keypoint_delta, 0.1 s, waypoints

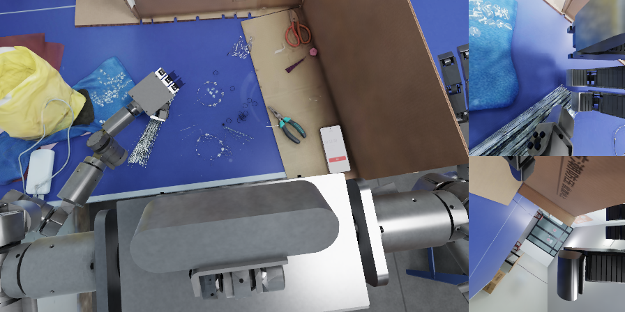R 470 565 258, -12 34 93, 3 94 -34, 124, tips -60 -28 152, -103 -170 146, -78 -190 142, -5 -90 64. L -234 894 380, -8 97 22, 39 -17 91, 8, tips -57 97 112, -56 113 112, -29 127 116, -11 105 32. Camera 910, 0 99 17, 100 0 0

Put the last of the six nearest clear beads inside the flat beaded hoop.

R500500500500500500500501500i500500500m500500500 L642480501500499499500497509t500499501i500500500m500500500r500500500
